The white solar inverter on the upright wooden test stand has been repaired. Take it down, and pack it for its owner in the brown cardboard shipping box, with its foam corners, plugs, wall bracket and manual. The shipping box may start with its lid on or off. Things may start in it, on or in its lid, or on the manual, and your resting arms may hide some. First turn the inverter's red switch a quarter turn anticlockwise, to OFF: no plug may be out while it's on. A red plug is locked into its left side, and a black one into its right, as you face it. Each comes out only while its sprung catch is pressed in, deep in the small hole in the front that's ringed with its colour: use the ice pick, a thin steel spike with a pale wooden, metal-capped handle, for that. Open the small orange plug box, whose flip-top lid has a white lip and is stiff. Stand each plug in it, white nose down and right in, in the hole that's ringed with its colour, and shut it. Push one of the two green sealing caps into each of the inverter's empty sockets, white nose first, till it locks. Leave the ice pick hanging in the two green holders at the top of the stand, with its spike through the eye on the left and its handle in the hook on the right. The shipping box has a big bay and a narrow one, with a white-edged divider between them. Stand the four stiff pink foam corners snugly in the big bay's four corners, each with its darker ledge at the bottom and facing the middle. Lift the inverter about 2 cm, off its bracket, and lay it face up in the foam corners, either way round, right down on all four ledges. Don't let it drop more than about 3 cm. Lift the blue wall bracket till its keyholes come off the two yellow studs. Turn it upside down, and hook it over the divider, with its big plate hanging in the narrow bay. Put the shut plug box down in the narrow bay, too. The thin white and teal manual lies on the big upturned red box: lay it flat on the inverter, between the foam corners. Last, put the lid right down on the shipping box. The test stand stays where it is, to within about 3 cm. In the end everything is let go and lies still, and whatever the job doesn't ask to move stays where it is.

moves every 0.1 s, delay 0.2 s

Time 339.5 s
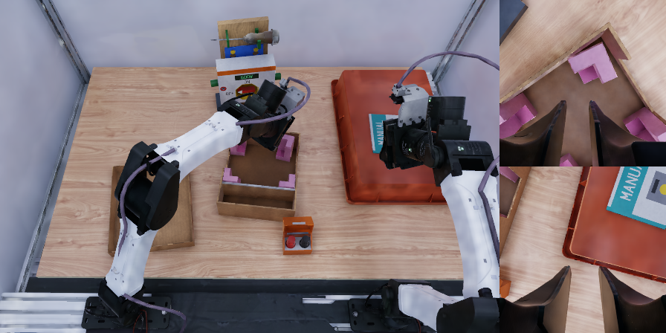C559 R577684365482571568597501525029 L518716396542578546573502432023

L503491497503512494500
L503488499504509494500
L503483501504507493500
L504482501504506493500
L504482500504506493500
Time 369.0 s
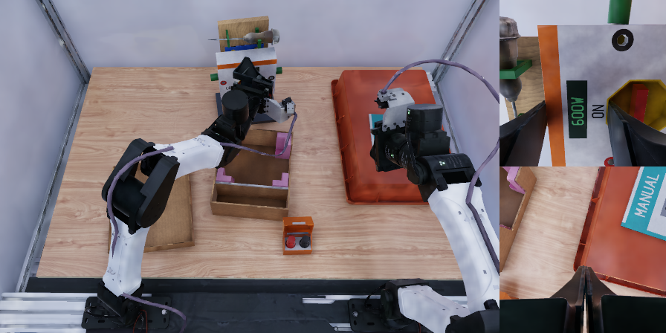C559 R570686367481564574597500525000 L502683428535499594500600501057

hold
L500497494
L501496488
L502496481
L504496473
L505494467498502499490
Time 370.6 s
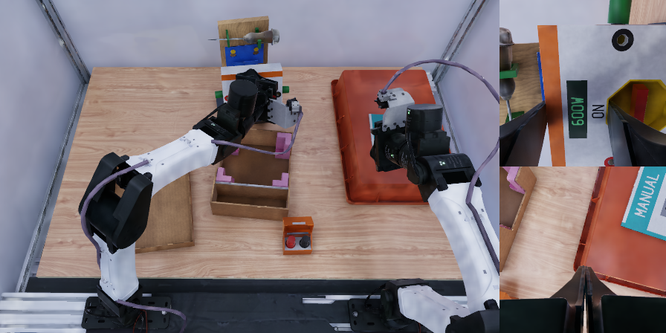C559 R570686367481564574597500525000 L506683415541534584502592462057

L495513474468506499490
L494517475467506499490
L494525475466506500490
L496537473464506501490
L498548470461507503490
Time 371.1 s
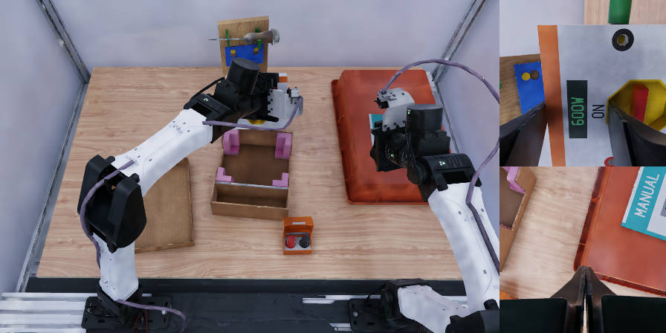C559 R570686367481564574597500525000 L508680410550553568503578437057

L499553466459508503490
L498549465459508503490
L496545463460508502490
L495541462462507502490
L494536463467506502490
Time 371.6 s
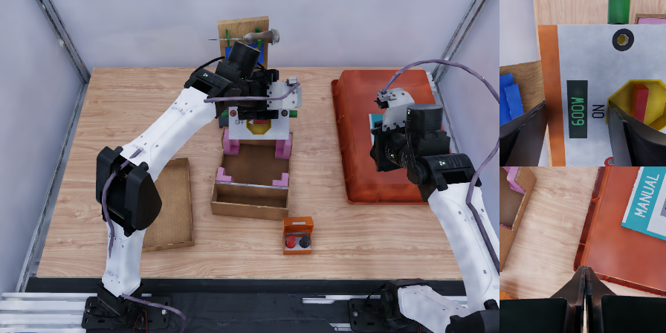C559 R570686367481564574597500525000 L510689407555572543498553415057

L493535463470505502490
L493532465473504502490
L494529467475504502490
L494527470477503501490
L494527471477503501490
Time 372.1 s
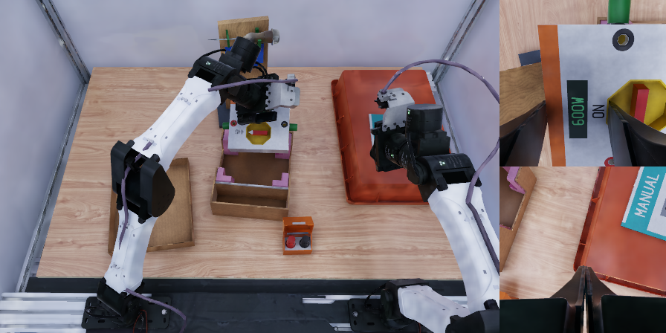C559 R570686367481564574597500525000 L510695403556579526494535407057

L493527470477503502490
L493525471478503502490
L493522471480502502490
L492519470481502502490
L492516472483502502490
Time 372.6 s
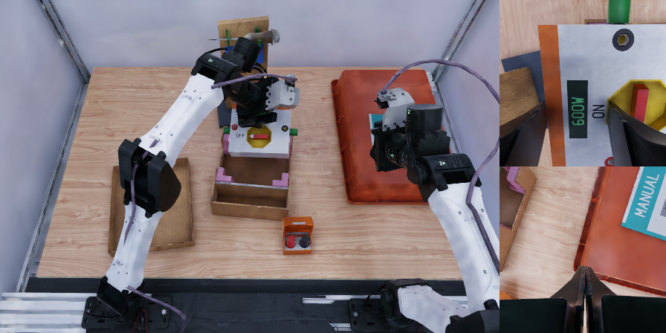C559 R570686367481564574597500525000 L511699402557580518492527404057

L493515473484501501490
L493515474484501501490
L493516475484501501490
L492516475485501502490
L493516478486501503490
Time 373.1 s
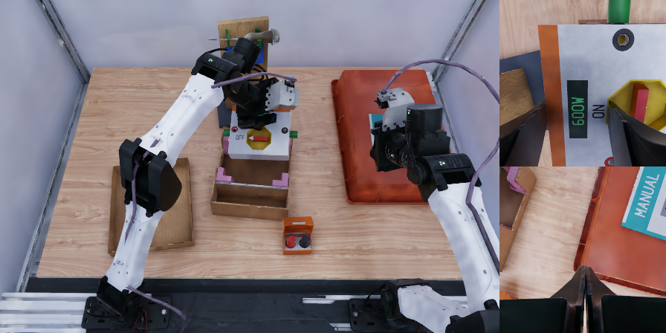C559 R570686367481564574597500525000 L510699401558580515492524403057

L494515481489501503490
L495513486491500503490
L496508491495500502490
L498502495
hold
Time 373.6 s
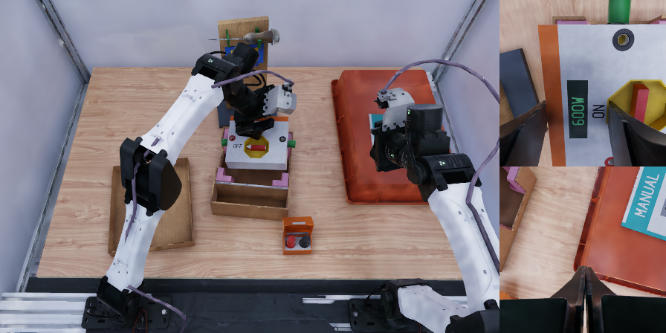C559 R570686367481564574597500525000 L509703395557582506491513401057

L499498500
L500497501
L500497501
L500497501
L500497501
L500497501
L500497501
L500498501
L500498501
L500501501
L500505500
L500508500
L501506501
L502499504504501497490
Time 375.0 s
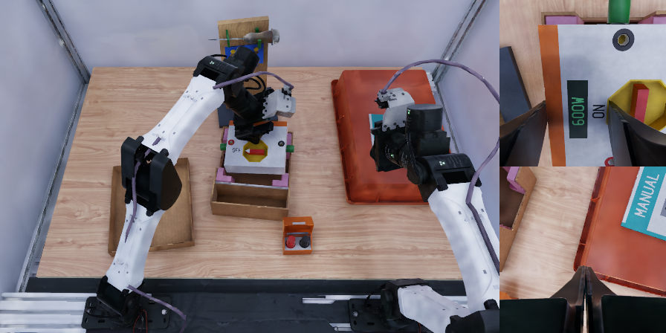C559 R570686367481564574597500525000 L508708394555584502491508401057

L502494504505501496490
L502490504505501496490
L502489504505500498490
L502489504505500498490
L502490504505500498490
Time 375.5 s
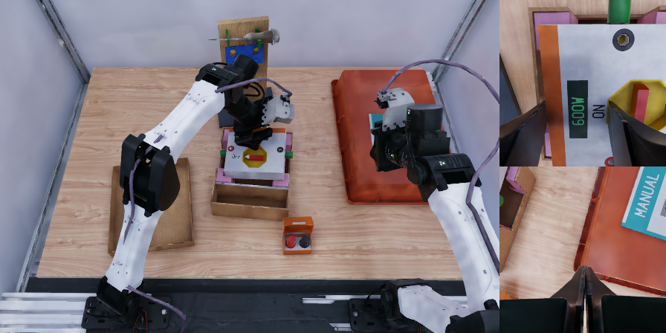C559 R570686367481564574597500525000 L508711394556583501491508401057

L499489504505500498490
L497489504505500498490
L495490504504500499490
L493490505504501499490
L495491504504501501490
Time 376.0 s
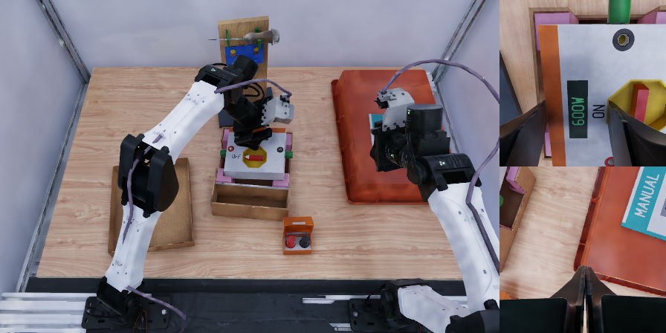C559 R570686367481564574597500525000 L508711394556583502491509401057

L497492503504501502490
L499493501504501504490
L500494500504501505490
L501495500504501507490
L504496499504501507490
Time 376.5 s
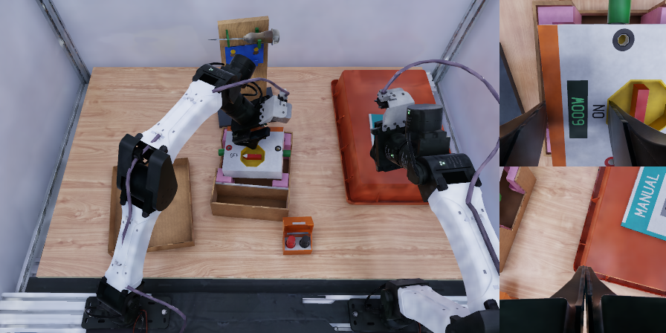C559 R570686367481564574597500525000 L506711394555583503492509401057

L505497498503502506490
L504503497502502506490
L501506496500501505490
L501506497500501505490
L501506497501501504490
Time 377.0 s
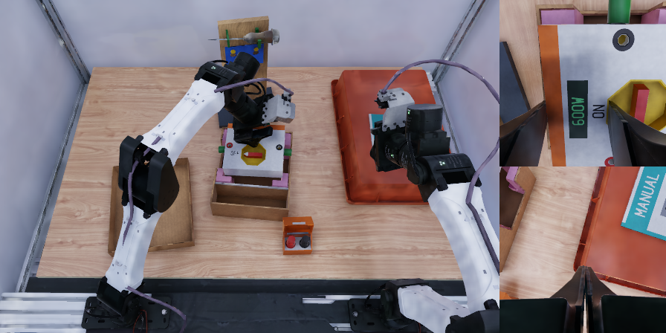C559 R570686367481564574597500525000 L507708394553585505491512401057

L502506496500501504490
L502506497500501503490
L502506497500501503490
L501506497500501503490
L501506497500501503490
L501505497500501503490
L500505498
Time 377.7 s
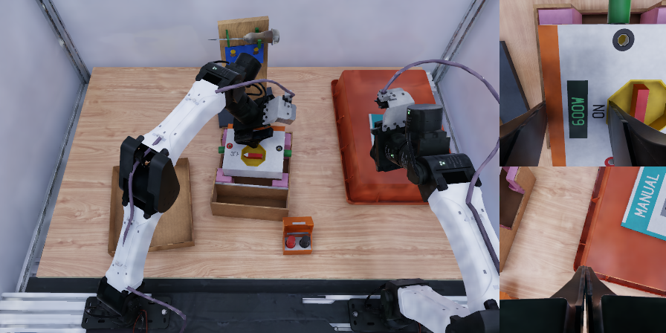C559 R570686367481564574597500525000 L507708394552585505490512401057

L499505499
L498505500
L498504500
L498504500
L499504500
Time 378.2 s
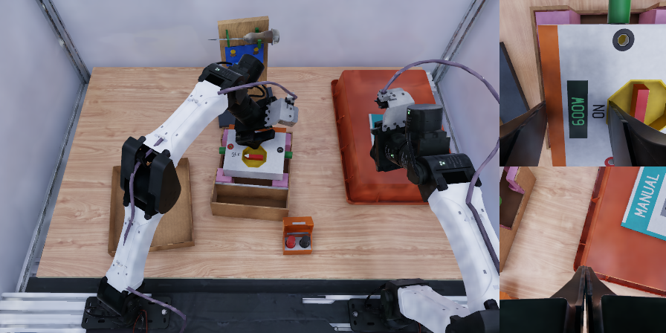C559 R570686367481564574597500525000 L508709393550586505489512401057

L499504500
L499504500
L499504500
L499504500
L499503500
L499503500
L499503500
L499502500
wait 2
L499500501500499499490
L498498502
L498497503500499498490
L498496503500499497490
L497496503500499497490
L496496503500499497490
L495495503500499497490
L494495504501499497490
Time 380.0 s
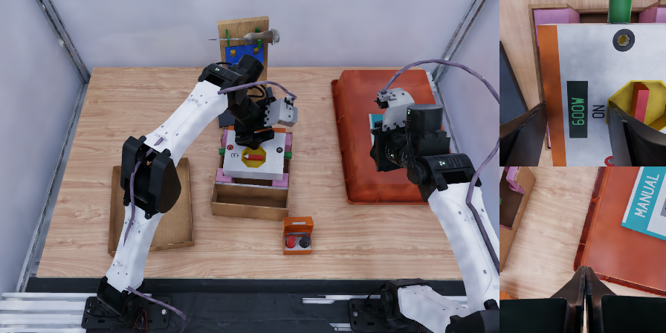C559 R570686367481564574597500525000 L507710393550586505490512401057

L496495503501499498490
L499495502502500499490
L501493503502500500490
L502494503502500502490
L503494502503500503490
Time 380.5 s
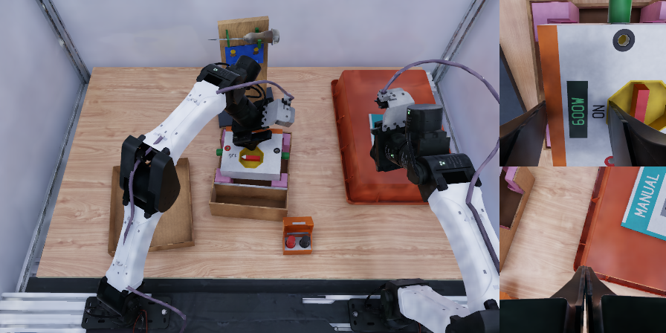C559 R570686367481564574597500525000 L506711393549587504490510401057

L504492501504500503490
L505487499504500502490
L506484498504500500490
L506483498504500498490
L506484497504500498490
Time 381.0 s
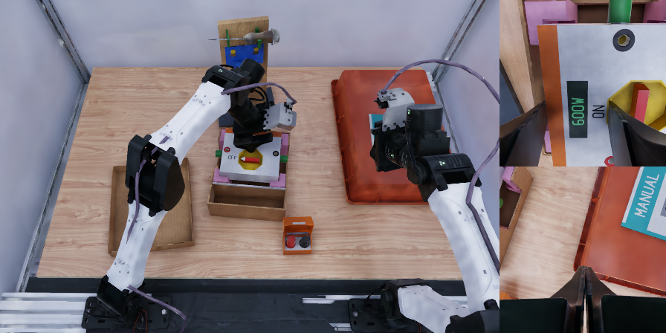C559 R570686367481564574597500525000 L505714394544590504490509401057

L506484497504500497490
L505484497503500497490
L505484497503500497490
L505481498504500497490
L505481498504500496490
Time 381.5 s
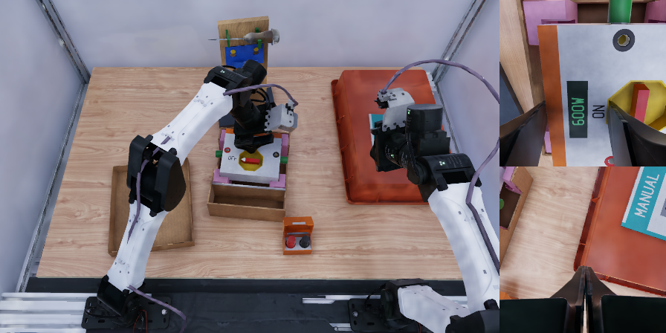C559 R570686367481564574597500525000 L505715393543590503489509401057

L505482498503500496490
L504482498503499496490
L504480499503499496490
L503483500503499497490
L502489501502499498490
L502498502
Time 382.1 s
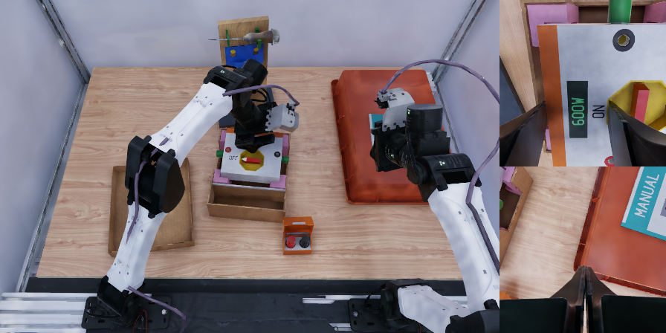C559 R570686367481564574597500525000 L506711392545589506489512401057

L502503502
L502504502
L502504502
L502504502
L502504502
L502504502
L502504502
L502503502
L501504502
L501504502
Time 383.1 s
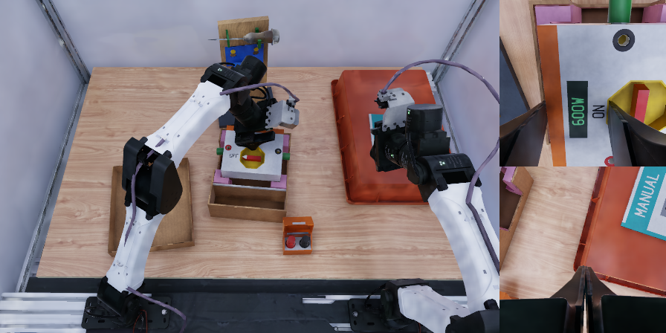C559 R570686367481564574597500525000 L507709392545589507490513401057

L500506501
L500505501
L500504500
hold
hold
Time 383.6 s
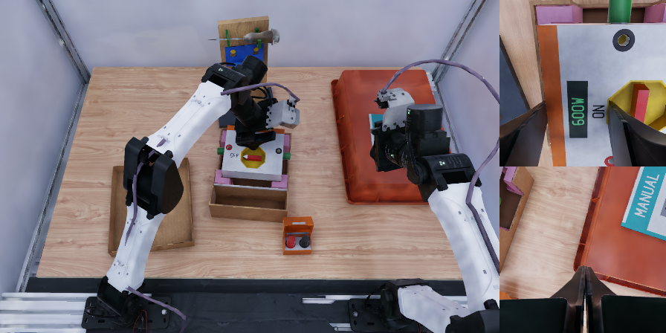C559 R570686367481564574597500525000 L507710393545589507490512401057

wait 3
L499500499
L499500498
L498500498
L498503498
L498505497
L498506497
L498505497
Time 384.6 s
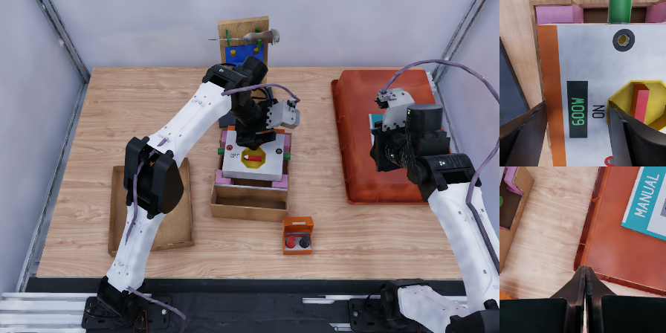C559 R570686367481564574597500525000 L507711393545589507490513401057

L498504497
L497505496
L497505496
L497505496
L497505496
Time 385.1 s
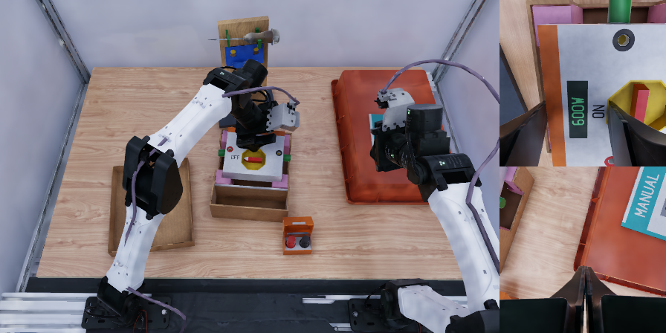C559 R570686367481564574597500525000 L507713393546589508490513401057

L497505496
L497505497
L497505497
L497505497
L497505497
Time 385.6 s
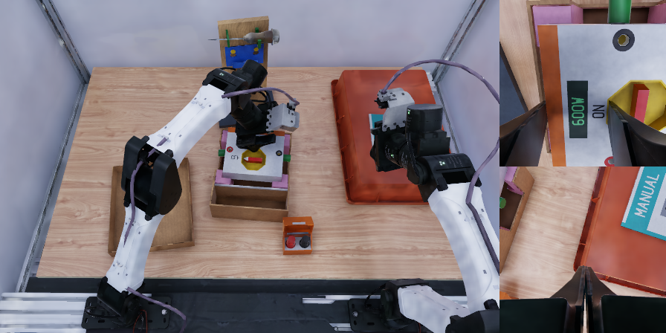C559 R570686367481564574597500525000 L507713393546588508490514401057

L497505497
L498504497
L497504497
L497504497
L498504497
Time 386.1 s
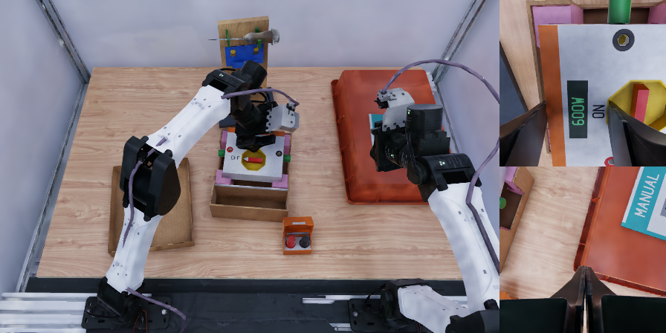C559 R570686367481564574597500525000 L507713393546588508490514402057

L498504497
L498504497
L498503497
L498503497
L498503497
L498503498
L498503498
L498503498
L498503498
L499502499
L499502499
L499502499
L499502499
L499502499
L499502499
L499502499
L499502499
L499502499
L499502499
L499500499
L499498499
L499498499
L499498499499500499490
L499498498
L498498498499499499490
L498498497
L498498497499499498490
L498498497
L498498497
L498499497
L498501497
L498503497
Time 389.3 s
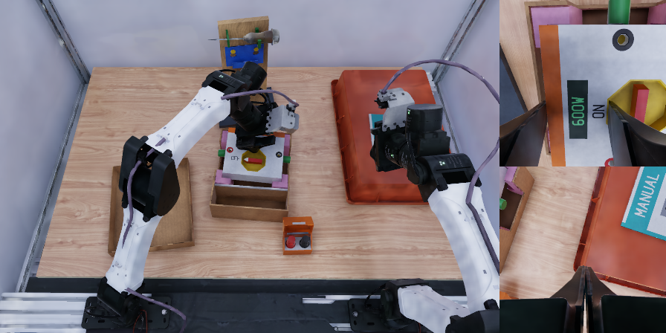C559 R570686367481564574597500525000 L507713393547588508490515402057

L498504497
L498506497
L498508497497498500490
L498507497497498500490
L498507498497498500490
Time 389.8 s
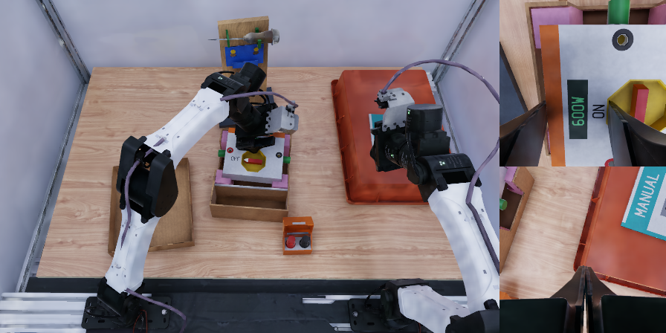C559 R570686367481564574597500525000 L507713393548587510490516402057

L498507498497498500490
L498507498497498500490
L498507498497498500490
L498507498497499500490
L498507498497499501490
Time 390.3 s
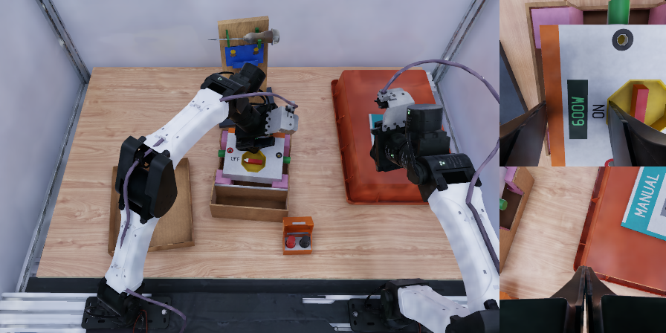C559 R570686367481564574597500525000 L507713393548587510490517402057

L498507498497498501490
L498507498497498501490
L498507498497499501490
L498506498497499501490
L498506498497499501490
L498506498497499501490
L498504498497499501490
L498502498497499501490
L498499498497499501490
L498497498497499501490
L498496498497499500490
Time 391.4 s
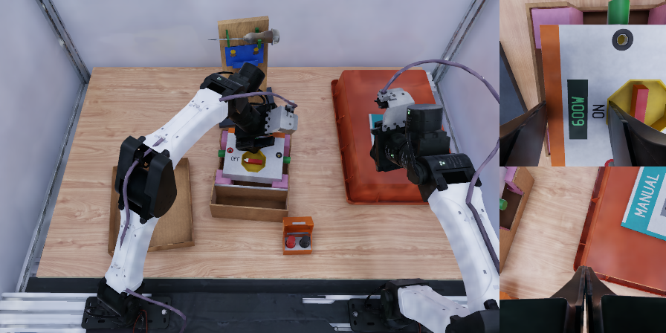C559 R570686367481564574597500525000 L507713393549587509491515402057

L503477508505502496490
L509458515511504492490
L511454518512504491490
L512452520512505490490
L512451521512504489490
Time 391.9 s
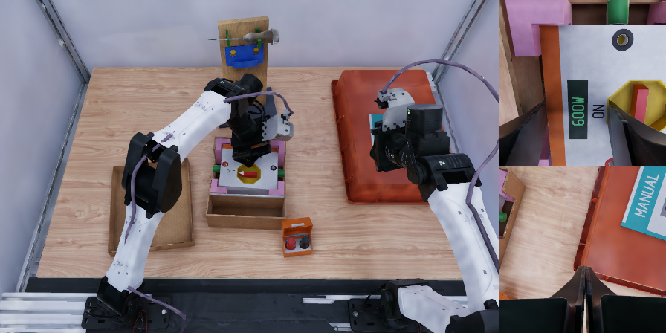C559 R570686367481564574597500525000 L503724388543590495495496400057

L512452520514505489490
L513453519516505490490
L513454518517505491490
L514454517518506491490
L514454517518506491490
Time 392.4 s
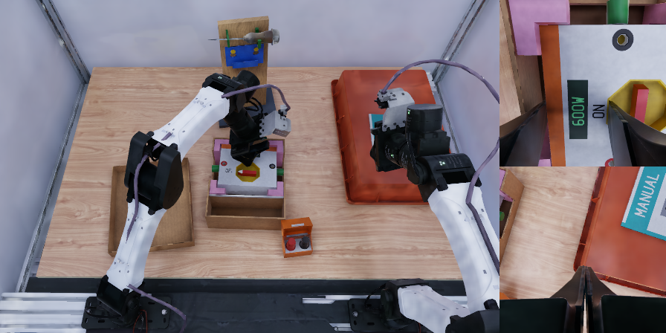C559 R570686367481564574597500525000 L503723388544589491497492400057

L514454516518506491490
L514454516518506491490
L514454516518506491490
L514456516518506491490
L514458516518506491490
L513460515517505491490
L512462514517505491490
L512463514517505491490
L512462515517505492490
L513462515516505492490
L512464515516505492490
L512464515516505492490
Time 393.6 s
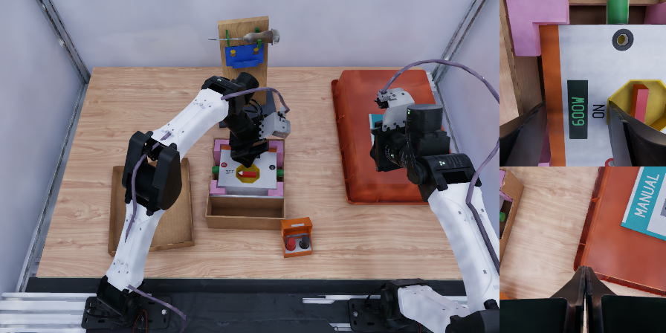C559 R570686367481564574597500525000 L503724388545589492496493400057

L512464515516505492490
L512464515516505493490
L512464515515505493490
L512464515515505493490
L512463515515505493490
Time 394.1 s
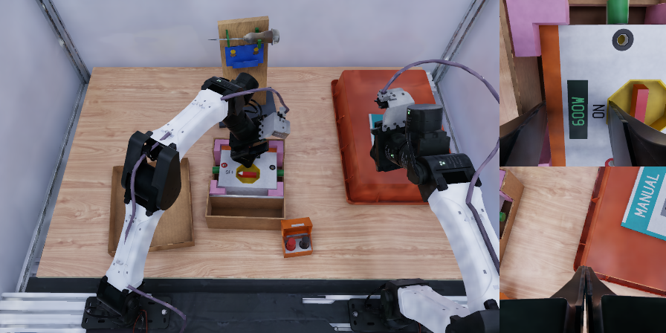C559 R570686367481564574597500525000 L503724388546589492496493400057

L511464515515505493490
L510465515514504493490
L509467513513503494490
L507476510509501496490
L506488507506500498490
L504499505
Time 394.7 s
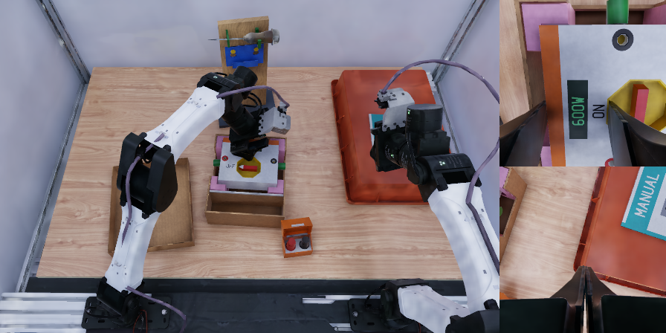C559 R570686367481564574597500525000 L504715390550586500492504400057

L503505502
L501506501
L500506501
L499506501
L499506501
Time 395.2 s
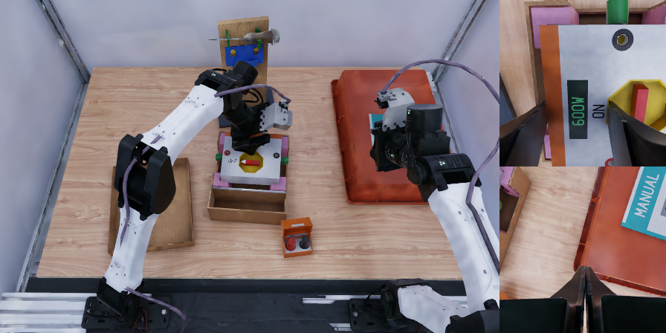C559 R570686367481564574597500525000 L506714391552586503492508401057

L498506501
L499506501
L498505501
L499505501
L499505500
L499505500
L499509501498500501490
L499512501497500501490
L500515501496500501490
L500515501496500501490
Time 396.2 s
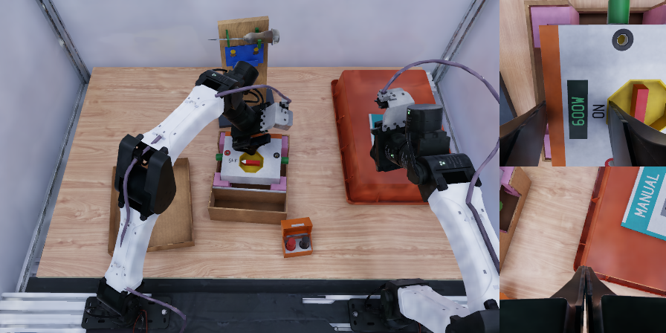C559 R570686367481564574597500525000 L506715392551586503492508401057

L499513500496501501490
L499511500497501500490
L498510499497501500490
L498512498496501500490
L498513498496501500490
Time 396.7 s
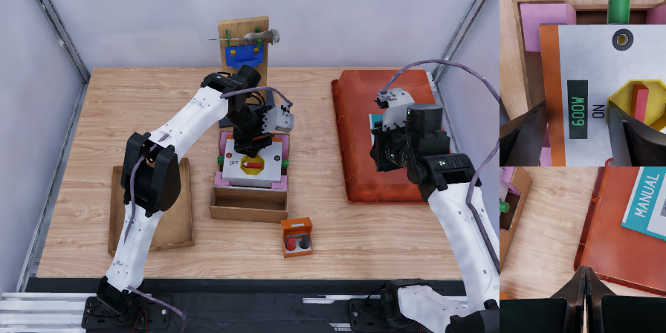C559 R570686367481564574597500525000 L506719393550587500492505400057

L498514498496501500490
L499511497496501499490
L499509497496501499490
L499510497496501499490
L499510497496501499490
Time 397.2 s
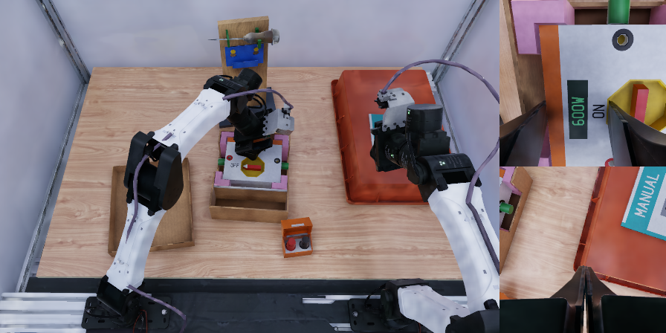C559 R570686367481564574597500525000 L506723393549587499492503400057

L499508497496501499490
L499505496497501498490
L499504496497501498490
L498505496497501499490
L498504496497501499490
L498505496497501499490
L499504496497501499490
L499504496497501499490
L499504496
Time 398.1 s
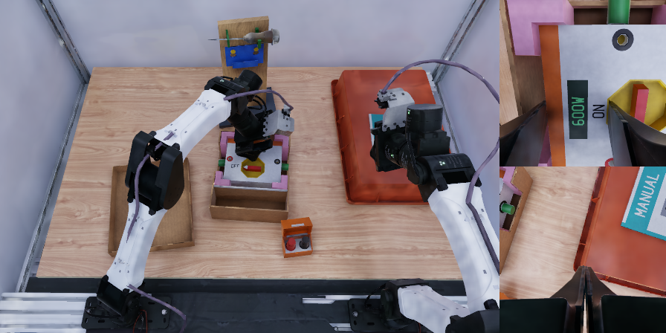C559 R570686367481564574597500525000 L506724393549587498492502400057

L499503496
L499503496
L499503496
L499503496
L500504497
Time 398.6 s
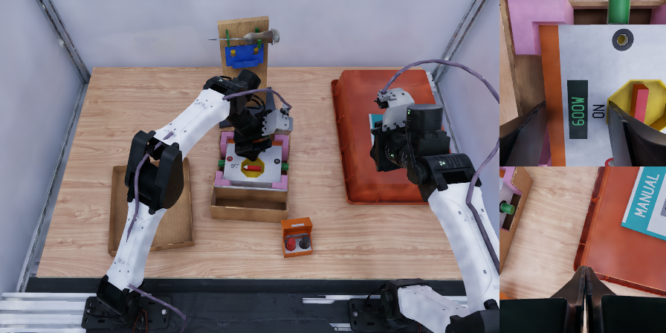C559 R570686367481564574597500525000 L506725393551586497492501400057

L500504498
L501504498
L501504499
L501504499
L501503499
L501503499499500501514
L501503499499501501513
L501502499499500501512
L499501501
L497501502
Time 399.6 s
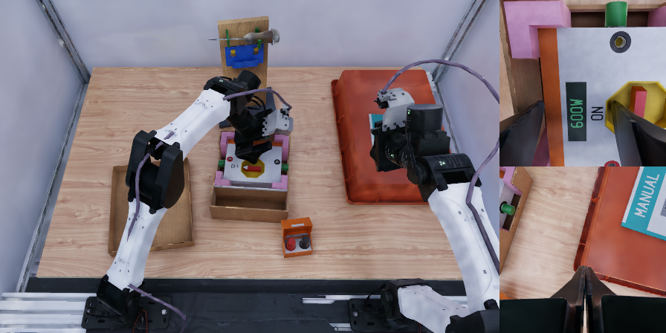C559 R570686367481564574597500525000 L507725393552585495492499400069

L496501502
L496501502
L497491503504499501500
L498481504506499500500
L496467505511499496500
L495453506516498493500
L494445510524498491500
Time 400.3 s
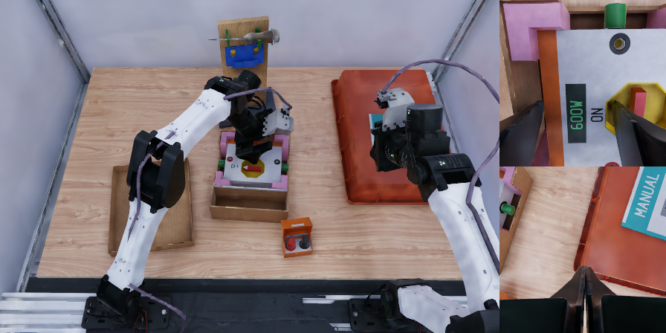C559 R570686367481564574597500525000 L507725393552586495492499400069

L497439518531498490500
L498447526535497492494
L500459534537497495494
L500470538537496497492
L500472539537495499500
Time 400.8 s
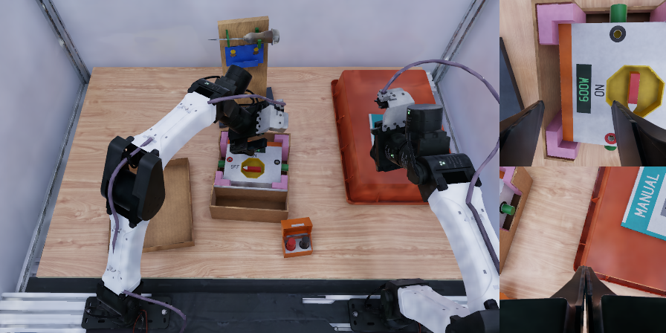C559 R570686367481564574597500525000 L504711394557581517494524403063

L502468537538496498494
L505460536540496498500
L505454536541496497493
L503451538542496497495
L502451537542495496493
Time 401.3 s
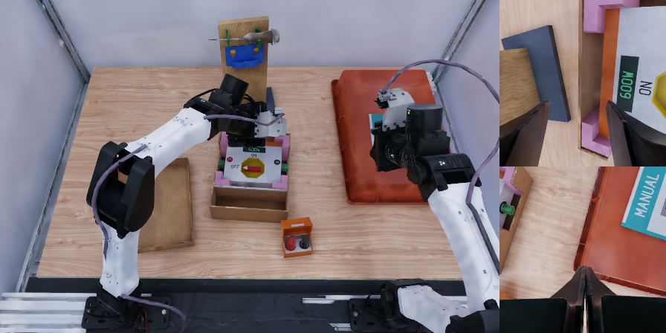C559 R570686367481564574597500525000 L503711404553573543495554416056

L500451536542495496500
L500449534542495496494
L500445533543495496500
L500442533543495495494
L499444531543494495500
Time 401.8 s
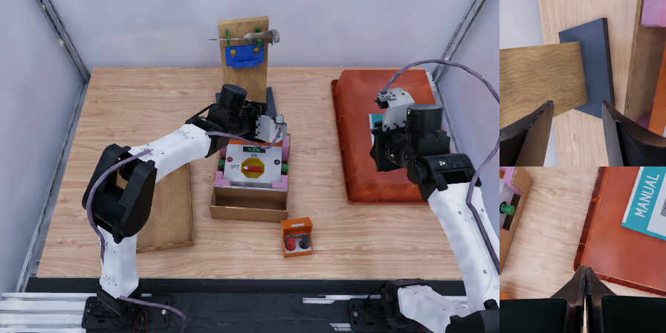C559 R570686367481564574597500525000 L502707414551553568496580440046

L499449529542494496500
L497458527540494497500
L496466526536494497500
L494468523533494497500
L492467517527495496500
